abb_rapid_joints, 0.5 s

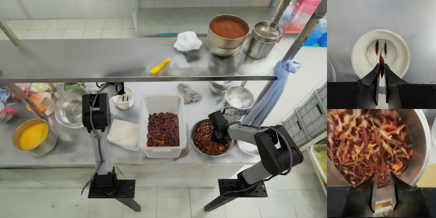R joints 23 88 34 -18 18 41, 246 -227 114, 39 -17 -91, -36 -93 1, 23. L joints 3 132 93 -8 2 2, 568 322 140, 69 0 -72, 0 -100 1, 9. Camera -171 48 1087, 54 1 -84, 0 -100 -2
T_ROB_R: MoveAbsJ [23.3,87.9,34.4,-18.4,17.8,41.3], vmax, fine, tool0;
T_ROB_R: g_MoveTo 23.3;
T_ROB_L: MoveAbsJ [3.0,132.3,93.5,-7.7,1.9,1.6], vmax, fine, tool0;
T_ROB_L: g_MoveTo 8.8;

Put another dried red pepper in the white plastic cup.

T_ROB_R: MoveAbsJ [23.9,94.4,29.2,-5.9,17.8,42.0], vmax, fine, tool0;
T_ROB_R: g_MoveTo 23.7;
T_ROB_L: MoveAbsJ [2.8,151.4,121.3,-29.0,1.6,1.6], vmax, fine, tool0;
T_ROB_L: g_MoveTo 6.2;
